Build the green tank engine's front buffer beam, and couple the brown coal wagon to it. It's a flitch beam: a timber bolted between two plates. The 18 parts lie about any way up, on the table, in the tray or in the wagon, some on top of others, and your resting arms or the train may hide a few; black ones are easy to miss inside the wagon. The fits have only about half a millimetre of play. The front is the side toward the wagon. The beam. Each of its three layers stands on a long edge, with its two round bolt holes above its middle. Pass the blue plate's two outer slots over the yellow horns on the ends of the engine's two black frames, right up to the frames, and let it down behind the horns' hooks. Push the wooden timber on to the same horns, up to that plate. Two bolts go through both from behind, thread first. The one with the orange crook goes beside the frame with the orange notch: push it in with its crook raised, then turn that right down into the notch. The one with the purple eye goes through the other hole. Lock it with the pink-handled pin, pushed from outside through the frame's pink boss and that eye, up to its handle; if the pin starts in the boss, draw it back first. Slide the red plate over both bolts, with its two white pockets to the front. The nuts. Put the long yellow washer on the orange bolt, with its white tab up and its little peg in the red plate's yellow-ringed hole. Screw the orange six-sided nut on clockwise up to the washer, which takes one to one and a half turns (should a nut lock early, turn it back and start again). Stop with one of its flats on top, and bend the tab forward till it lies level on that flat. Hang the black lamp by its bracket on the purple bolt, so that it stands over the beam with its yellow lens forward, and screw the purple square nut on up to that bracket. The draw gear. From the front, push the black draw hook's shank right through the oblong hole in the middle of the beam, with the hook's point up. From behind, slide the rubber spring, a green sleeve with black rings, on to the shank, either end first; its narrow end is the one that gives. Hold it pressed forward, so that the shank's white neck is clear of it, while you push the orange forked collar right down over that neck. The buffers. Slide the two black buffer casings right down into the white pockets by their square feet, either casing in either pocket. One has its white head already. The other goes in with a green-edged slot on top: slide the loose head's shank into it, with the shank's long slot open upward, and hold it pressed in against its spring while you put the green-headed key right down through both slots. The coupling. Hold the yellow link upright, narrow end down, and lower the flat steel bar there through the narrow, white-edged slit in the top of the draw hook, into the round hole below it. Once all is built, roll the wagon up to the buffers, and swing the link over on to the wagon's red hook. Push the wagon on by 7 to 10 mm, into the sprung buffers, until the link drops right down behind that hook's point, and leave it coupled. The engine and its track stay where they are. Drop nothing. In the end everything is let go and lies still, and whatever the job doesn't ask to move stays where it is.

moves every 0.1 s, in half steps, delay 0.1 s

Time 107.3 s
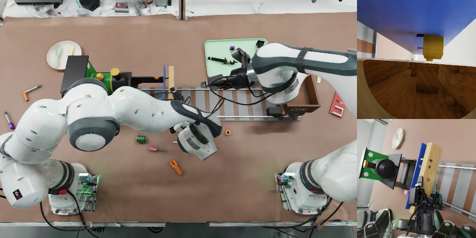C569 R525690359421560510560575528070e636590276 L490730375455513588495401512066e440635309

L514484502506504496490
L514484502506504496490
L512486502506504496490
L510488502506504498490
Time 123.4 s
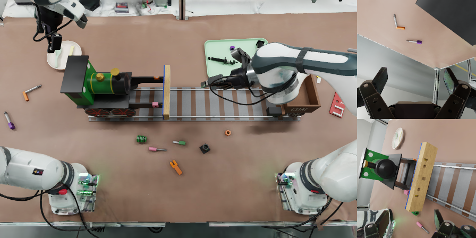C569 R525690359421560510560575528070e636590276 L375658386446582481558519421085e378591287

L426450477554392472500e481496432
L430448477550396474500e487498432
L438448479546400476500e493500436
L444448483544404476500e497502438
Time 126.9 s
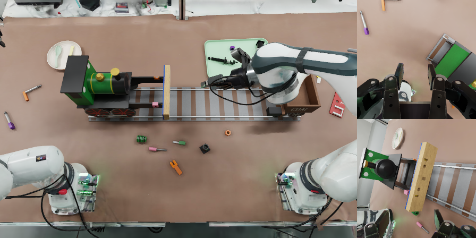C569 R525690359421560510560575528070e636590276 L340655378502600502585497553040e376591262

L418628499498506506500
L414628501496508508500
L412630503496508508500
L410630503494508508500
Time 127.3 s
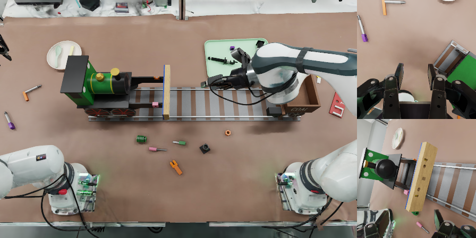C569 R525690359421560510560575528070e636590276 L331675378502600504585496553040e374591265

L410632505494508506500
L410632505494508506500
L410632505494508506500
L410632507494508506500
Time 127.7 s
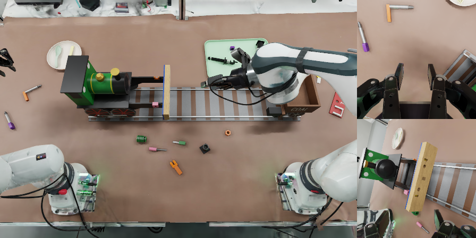C569 R525690359421560510560575528070e636590276 L322692379502600504585496553040e371590272

L412632507494508506500
L414632509496508504500
L418634509496508502500
L420636511496508500500
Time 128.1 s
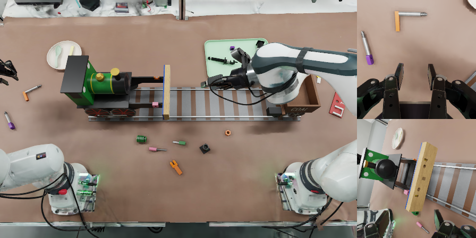C569 R525690359421560510560575528070e636590276 L310711379499600504585499553040e366591285

L418636511496508500500
L420632513496508500500
L420628517496508502500
L426618519496508502500
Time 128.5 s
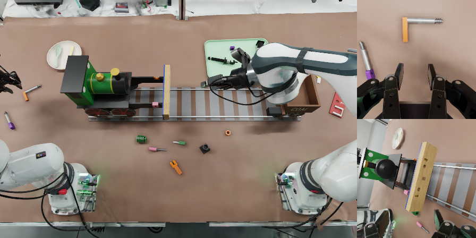C569 R525690359421560510560575528070e636590276 L301730379499600504585498553040e359594300

L434612521498508500500
L452602524498508500500
L468594524498510498500
L482566522498510498500
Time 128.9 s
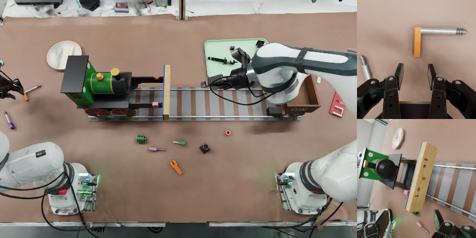C569 R525690359421560510560575528070e636590276 L292748379498600503584500554040e353602314

L490540522500508498500
L492518520500508498500
L494508518500508498500
L494504516500508496500
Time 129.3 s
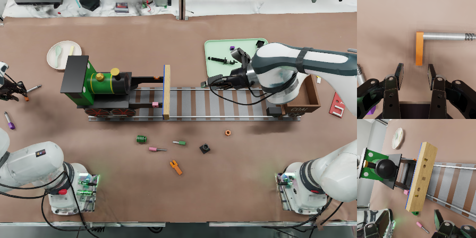C569 R525690359421560510560575528070e636590276 L291754380497600502585501553040e350605319

L496506514500508496500
L496508512500508496500
L498508512500508496500
L498508512500508496500
L498508512500508496500
L498508512500508496500
L498508512500508496500
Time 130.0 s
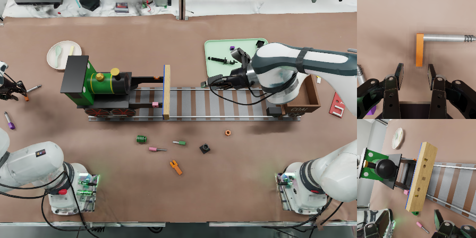C569 R525690359421560510560575528070e636590276 L290753380497600503585501553040e350605319

L498508510498506496500
L498508506
L498508504
L500506502
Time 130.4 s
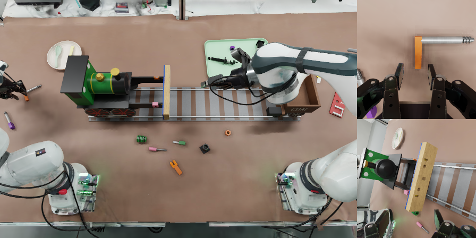C569 R525690359421560510560575528070e636590276 L290754382498600503586500551040e349606319

L502504500
hold
hold
hold
L502512498
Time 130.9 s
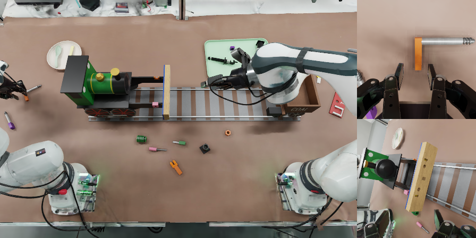C569 R525690359421560510560575528070e636590276 L290754382498600503586500551040e349607320

L500522498500502500500
L498528498
L496528498
L494526502
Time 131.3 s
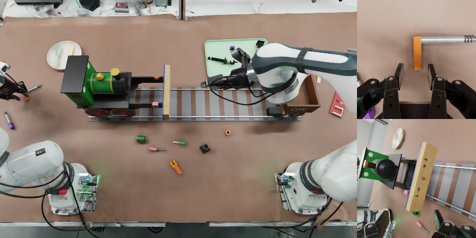C569 R525690359421560510560575528070e636590276 L290756381500600502586499550040e348607320

L492524504
L492524506
L494522506
L494516506
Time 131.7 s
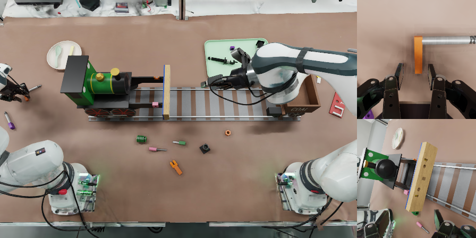C569 R525690359421560510560575528070e636590276 L290760381500600502587499550040e347609322

L494510504
L494504504
L494502504
L494500504
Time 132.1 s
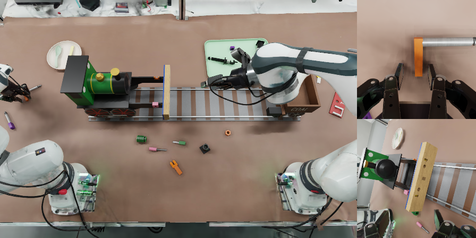C569 R525690359421560510560575528070e636590276 L290761381500600502587499550040e346610323

L494500504
L494500504
L496502504
L496502504
L498502502
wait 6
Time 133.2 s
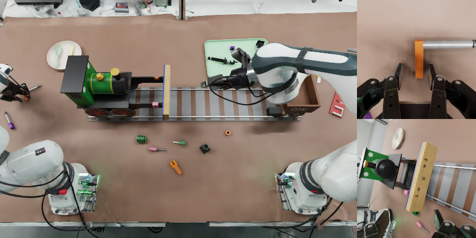C569 R525690359421560510560575528070e636590276 L290761382499600503587500550040e346610323

hold
hold
hold
hold
L502498498500502500460
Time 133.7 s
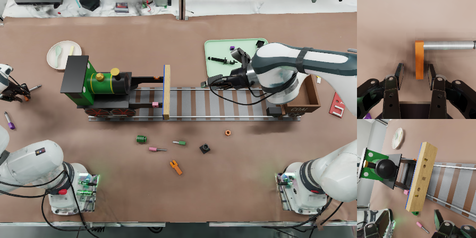C569 R525690359421560510560575528070e636590276 L289761382499600503587500550040e346610323

L502498498500502500460
L502498498500500500461
L502498498500500500477
L502498496500500500489
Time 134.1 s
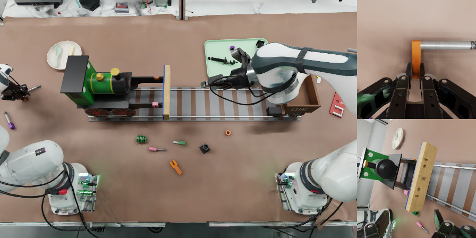C569 R525690359421560510560575528070e636590276 L289761382499600503587500550012e346610323

L502500496500500500489
L502500496500500500489
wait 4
R494492498474520508470 L502472498
R488486494450538514470 L502444498
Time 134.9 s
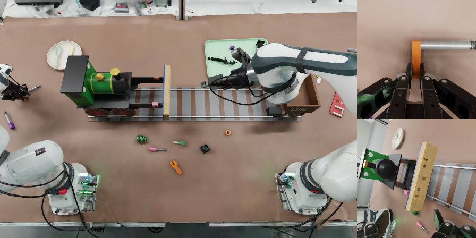C569 R525690359421560510560575528070e636590276 L289761382498600503587500550012e346610323

R484480492428552519470 L514412506500502500490
R480476490418558521483 L528384512500506500490
R480474490414560523500 L558372529500514500490
R482472490412560523500 L584372543500518500490
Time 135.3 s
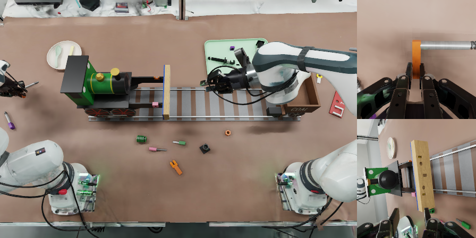C569 R523688359418556511555582485040e636590276 L290753385499600505588499547012e349607319

R482470488412558525500 L606382553500522500490
R482470490410558525500 L616394555500524502490
R482470490410556525500 L620404553500524502490
R482470490408554525500 L622410551500524502490
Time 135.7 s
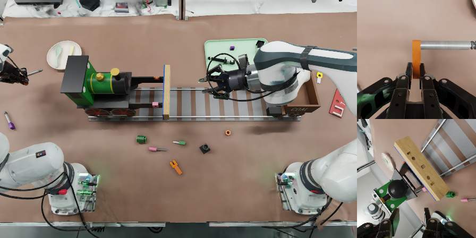C569 R520685357415551512533570437040e636590275 L304737395500600509593497536012e356600312

R482470490408554525500 L622414545500524502490
R484470492408552525500 L622414541500526502490
R484472492406550525500 L624414535500526502490
R484472492406550527500 L624416531500526504490
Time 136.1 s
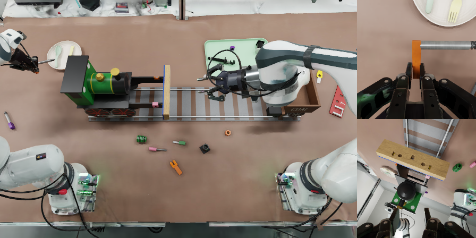C569 R517682356412546513504534406040e637590275 L323727405502599512598496521012e363596307

R484472492404548527500 L626416527500526504490
R482472490404546527500 L628418523500526504490
R482472490404544527500 L630420517500526504490
R484472492404544527500 L628420515500526504490
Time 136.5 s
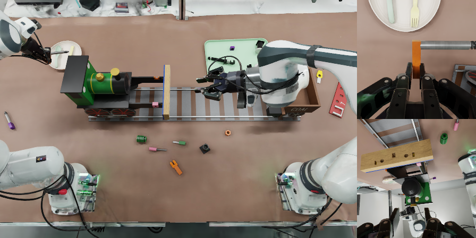C569 R514678355410540514479486403040e638590275 L343716412504599514600495506012e368594301

R484472492402542527500 L628422509502526504490
R484472492402540527500 L630424505502526506490
R484472492400538527500 L630426501502526506490
R484472492400536529500 L632426497502526504490
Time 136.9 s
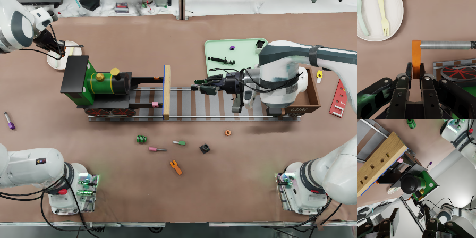C569 R512675354408536515466444424040e639590275 L362708415507598516600495492012e371592297

R474476494408534527500 L632428489502528504490
R464482498414530525500 L632428485502528504490
R448498502440520515500 L634430479502528504490
R434512509464510508500 L636430475504528502490
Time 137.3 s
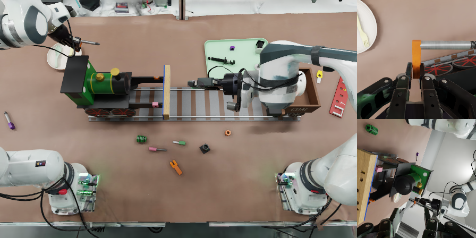C569 R508671352405528516468411469040e639590276 L386699415509598518596496474012e375591291

R444522513482506502500 L636432469504530502490
R458528516488502498500 L634434463504530502490
R472528514492502496500 L634438455504530500490
R482520510494502496500 L634440449504530500490
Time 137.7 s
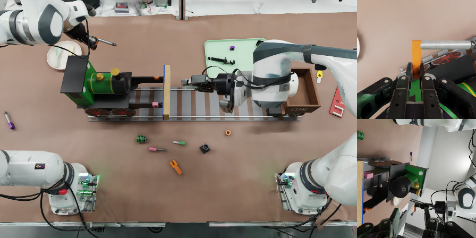C569 R503671353405527516470407478040e636590279 L408692411511597520591498459012e378590286

R488514506494502498500 L635442441504532498490
R490512506 L633444435502532498490
R490512504 L629446425504532500490
R490514504 L625450419504532500490
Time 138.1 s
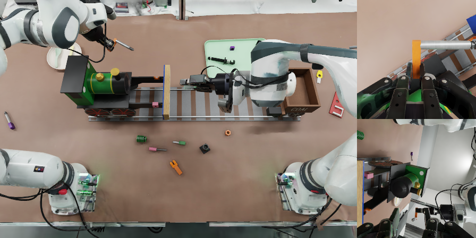C569 R502671353405527516470407479040e635590280 L429686404516596521583499444012e379590281

R490514504 L621452411504532500490
R490514504 L617456405504534498490
R490514504 L611462397504534498490
R490514504 L605466393506534498490
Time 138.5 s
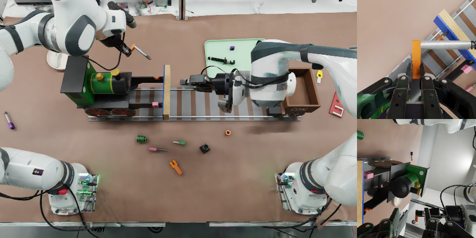C569 R502671353405527516470407479040e634590280 L450681392521596521571500430012e380590276

R490512504 L599470385506532498490
R492510504 L595472381506532498490
R496508504 L589478377508532498490
R498504504 L585484377510532498490
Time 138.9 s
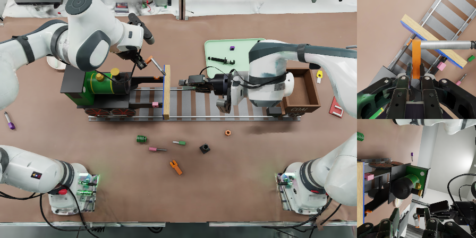C569 R501673353405528515470407480040e633590281 L467679376525595519558501418012e380590270

R500502504 L581492375510532496490
L577500373510534496490
L549498408508522496490
L520492448504512498490
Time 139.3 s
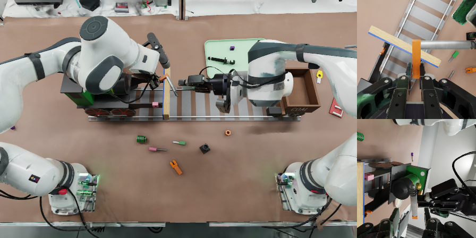C569 R501673354405528515470407481040e633590281 L481680358529594518542504409012e378591265

L500486482
L494482498
L494482500
L494482500
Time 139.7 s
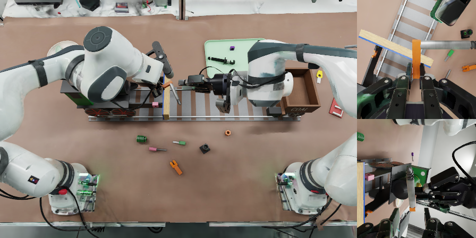C569 R501673354405528516469407481040e633590281 L483681353530594518539505408012e377591263

L494482500
L494482498
L496486496
L498492492
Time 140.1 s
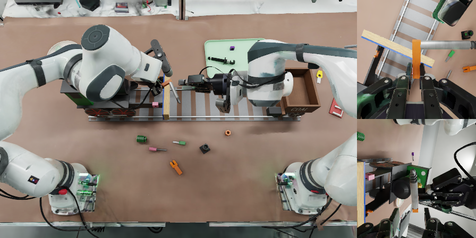C569 R501673354405528516469407481040e633590281 L482680354531593519539505408012e377591263

L500496490
L500500490
L500500490
L500500490
L500500490
L500500490
L498500490
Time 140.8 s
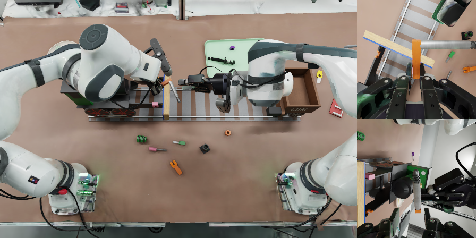C569 R501673354405528516469407481040e633590281 L482679354531593519539506408012e377591262

L498500494
L498500496
hold
hold
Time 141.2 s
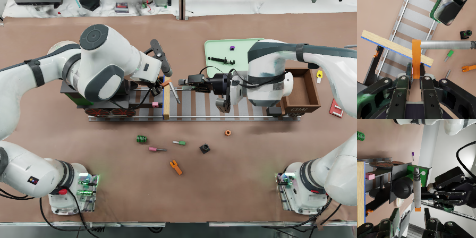C569 R501673354405528516469407481040e632590281 L482679353531593518539505408012e376591262

R478502504
R454504508502500498500
R436508511
R424514515504502496500
R430520517
R438522517
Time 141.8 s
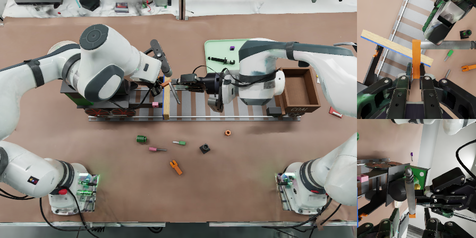C569 R493673354405529515469407482040e628590284 L482679353531593518539505408012e376591262

R460518516
R478512512
R492504508506500498500
R498500504506500498500
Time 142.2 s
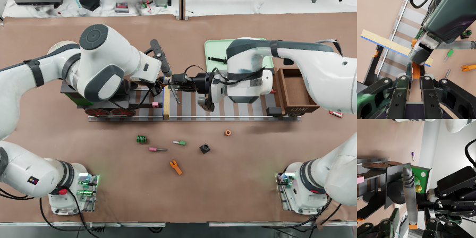C569 R486676356406529515468407482040e622592288 L482679353531593518539505408012e376591262

R502498502506500500500
R502498502506500498500
R502500500506500498500
R502500500506500498500
R502500500506500498460
R502500500506500498460
